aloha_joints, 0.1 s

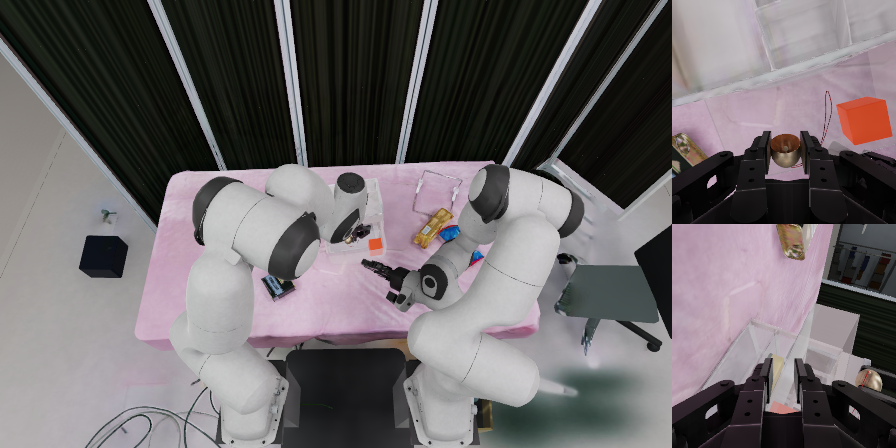R joints -28 47 19 -148 120 116 9, 381 -77 136, 55 76 -33, -4 42 91, 19. L joints -40 19 8 -138 2 160 -70, 438 -12 225, 8 2 -100, -15 -99 -3, 25. Camera -181 -4 1350, 51 2 -86, 0 -100 -3
[-0.700, 0.332, 0.143, -2.407, 0.030, 2.797, -1.229, 0.30, -0.489, 0.820, 0.333, -2.581, 2.099, 2.020, 0.165, 0.22]

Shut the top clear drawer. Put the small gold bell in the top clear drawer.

[-0.697, 0.417, 0.131, -2.383, 0.015, 2.859, -1.227, 0.01, -0.489, 0.820, 0.333, -2.581, 2.099, 2.020, 0.165, 0.00]
